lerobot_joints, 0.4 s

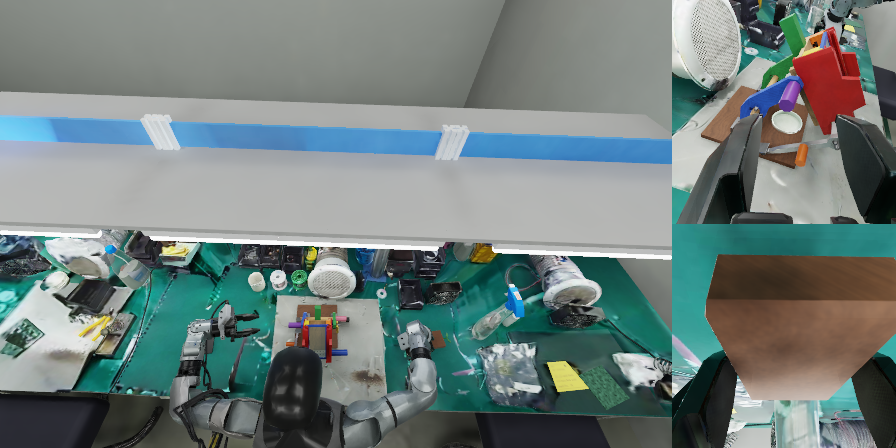R joints -59 -72 61 32 -31 -4 63, 292 -408 55, 11 -48 -87, 98 22 0, 57. L joints -16 72 11 8 -59 21 -83, 254 197 201, 27 -94 -18, -94 -30 18, 42. Camera -48 -66 1090, 64 3 -76, 7 -100 2
{"right_j1.pos": -59.1, "right_j2.pos": -71.8, "right_j3.pos": 60.9, "right_j4.pos": 32.1, "right_j5.pos": -30.8, "right_j6.pos": -3.9, "right_j7.pos": 63.3, "right_grip.pos": 69, "left_j1.pos": -15.7, "left_j2.pos": 72.4, "left_j3.pos": 11.4, "left_j4.pos": 7.9, "left_j5.pos": -59.0, "left_j6.pos": 20.6, "left_j7.pos": -83.3, "left_grip.pos": 51}

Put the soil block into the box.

{"right_j1.pos": -49.7, "right_j2.pos": -86.8, "right_j3.pos": 53.5, "right_j4.pos": 25.3, "right_j5.pos": -8.1, "right_j6.pos": -28.6, "right_j7.pos": 51.5, "right_grip.pos": 19, "left_j1.pos": -36.6, "left_j2.pos": 68.5, "left_j3.pos": -3.3, "left_j4.pos": 0.8, "left_j5.pos": -79.5, "left_j6.pos": 41.8, "left_j7.pos": -77.6, "left_grip.pos": 52}
